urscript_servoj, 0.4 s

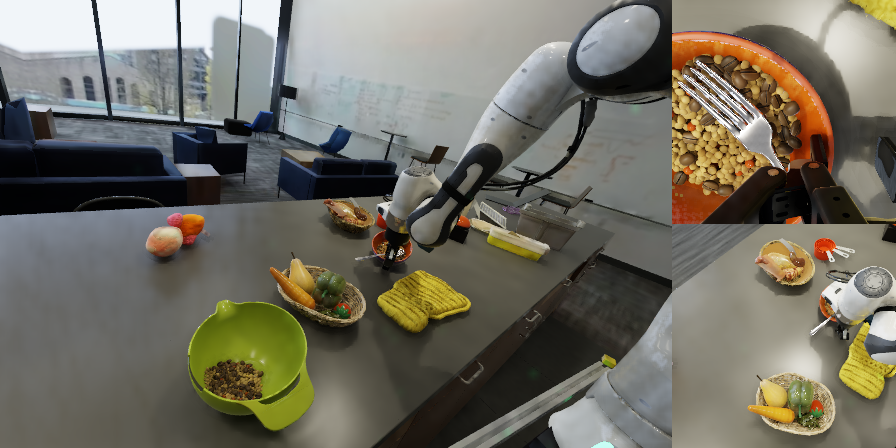R joints 15 29 -13 -129 -27 167 -17, 566 9 33, 20 -20 -96, -72 64 -28, 36. Camera 25 572 476, 77 -47 -42, -43 -88 21
servoj([0.2639, 0.5074, -0.2263, -2.2527, -0.4679, 2.9170, -0.3037])
rq_move(149)

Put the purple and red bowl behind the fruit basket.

servoj([0.2767, 0.5088, -0.2449, -2.2638, -0.4750, 2.9473, -0.2866])
rq_move(151)
